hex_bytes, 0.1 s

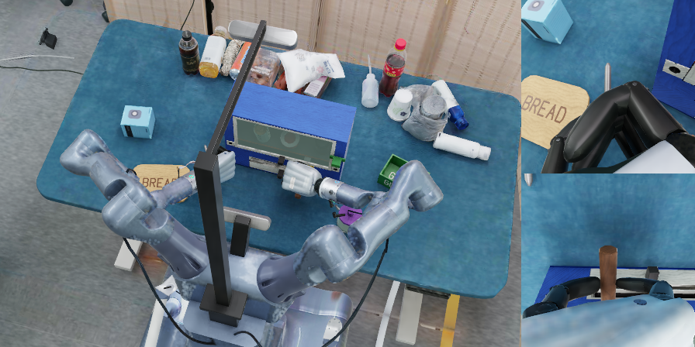R 115 1700 924, 9 94 34, -97 0 26, 16, tips -1 96 113, -14 113 143, -20 78 90, -37 80 83, -54 81 72. L -143 1683 985, -35 74 58, 93 20 30, 16, tips -1 97 117, 18 112 147, 19 79 82, 36 83 73, 54 83 67. Camera 1787, 0 87 49, 100 0 0

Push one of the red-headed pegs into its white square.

80B7FE83180D7277FDFFF800800800800800800800800800800800800800800800800800800800800800FFF800800800800800800800800800800800800800800800
